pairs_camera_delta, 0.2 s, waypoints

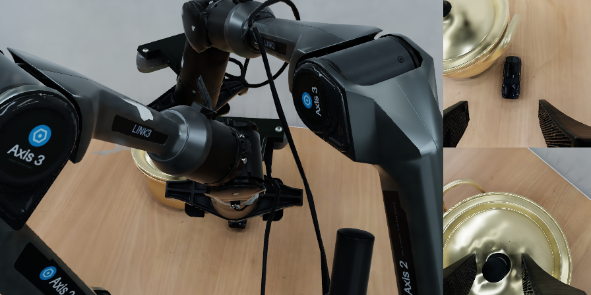R -51 -29 825, -19 53 83, 86 -32 41, 45. L 18 77 739, 4 29 96, 100 5 -6, 70. Camera 590, 0 -79 -62

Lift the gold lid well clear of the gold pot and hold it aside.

R: position x=-1 y=+2 z=+2 rotation rx=+0.3 ry=+0.0 rz=+0.3 grip=-1 | L: position x=+0 y=+0 z=+0 grip=-1
